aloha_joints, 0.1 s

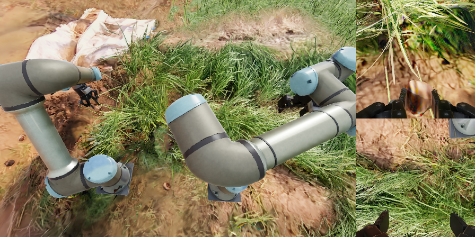R joints 27 -112 112 -91 -90 -57, 270 -517 479, 0 -1 -100, 9 100 -1, 87. L joints 111 -54 101 -118 -101 -38, 466 539 126, -24 -29 -93, -87 49 7, 36. Camera -152 -41 1142, 48 1 -88, 6 -100 1
[1.929, -0.938, 1.755, -2.065, -1.771, -0.668, 0.41, 0.472, -1.959, 1.953, -1.583, -1.577, -1.001, 0.99]

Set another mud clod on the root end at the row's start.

[1.899, -0.942, 1.855, -2.168, -1.783, -0.704, 0.00, 0.472, -1.959, 1.953, -1.583, -1.577, -1.001, 1.00]
